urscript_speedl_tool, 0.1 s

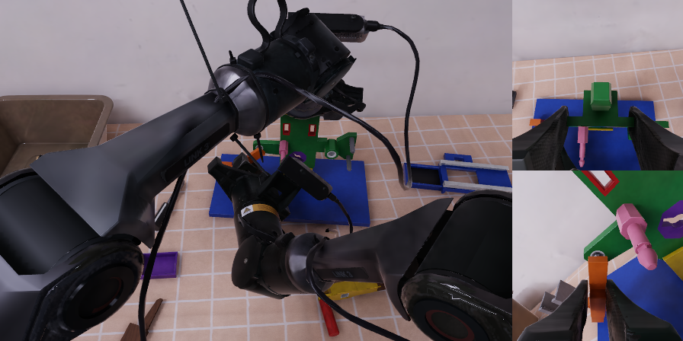R -28 479 461, -15 24 96, 70 71 -7, 14. L 53 376 476, 6 76 65, 100 0 -9, 56. Camera 543, -2 73 68, 100 3 0

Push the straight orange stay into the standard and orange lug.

speedl(in_tool([0.021, 0.004, 0.032, 0.00, 0.00, 0.00]), a=5) # right
rq_move(255) # right
speedl(in_tool([0.000, 0.000, 0.000, 0.00, 0.00, 0.00]), a=5) # left
rq_move(141) # left
